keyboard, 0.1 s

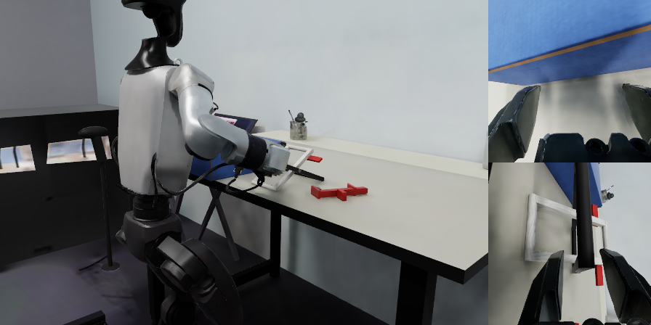R 67 232 995, 5 26 96, 27 -93 24, 30. L -82 267 1358, 68 68 -28, -70 49 -52, 70. Camera 317, 0 23 97, 100 0 0

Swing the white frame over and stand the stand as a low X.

R> a1 r3 s14
